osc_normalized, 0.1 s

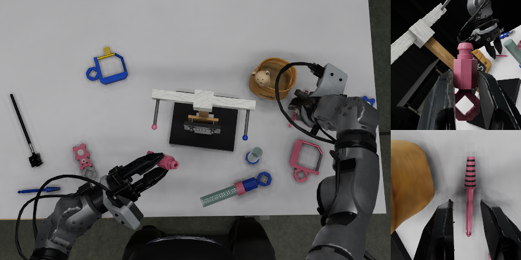R 340 -210 16, 27 16 -95, -44 -85 -27, 25. L 214 57 159, 49 -87 11, -58 -42 -70, 22. Camera 109 0 1028, 18 0 -98, -1 -100 0

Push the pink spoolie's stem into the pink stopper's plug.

[0.000, 0.001, -0.003, 0.000, 0.000, 0.000, 0.39, 0.000, 0.000, 0.000, 0.000, 0.000, 0.000, 1.00]
